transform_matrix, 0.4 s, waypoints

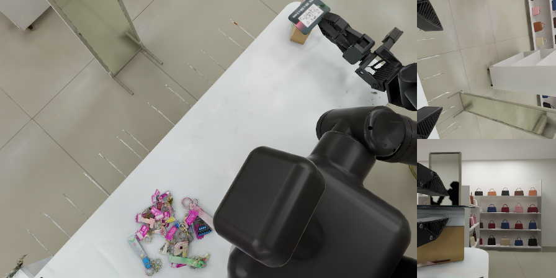R 177 -603 98, 99 -15 1, 1 0 -100, 32. L 374 438 252, 75 -31 -58, -39 -92 -1, 103. Camera 161 29 1007, 10 -13 -99, -81 -59 0
right matrix: -0.150 0.009 0.989 0.177 -0.989 0.003 -0.150 -0.603 -0.004 -1.000 0.008 0.098; gripper: 0.032
left matrix: 0.529 -0.395 0.751 0.374 -0.241 -0.919 -0.313 0.438 0.813 -0.015 -0.581 0.252; gripper: 0.103

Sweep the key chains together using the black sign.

right matrix: -0.155 0.000 0.988 0.132 -0.988 0.003 -0.155 -0.597 -0.003 -1.000 -0.001 0.095; gripper: 0.033
